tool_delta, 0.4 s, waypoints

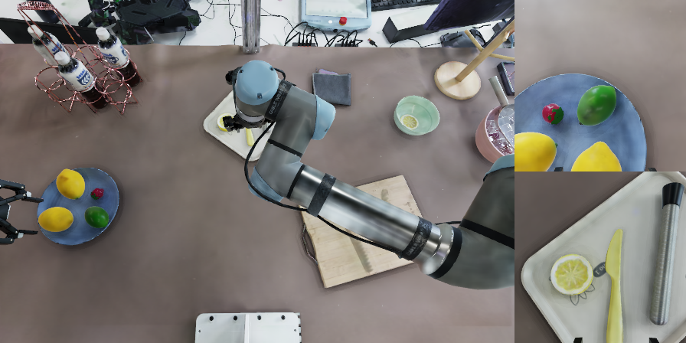R -14 717 402, -6 97 25, 97 0 24, 61. L -534 700 137, 47 88 4, 8 0 -100, 75. Camera 816, 1 94 35, 100 -1 0

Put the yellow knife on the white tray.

R500504498500500501499 L500500500500500500501
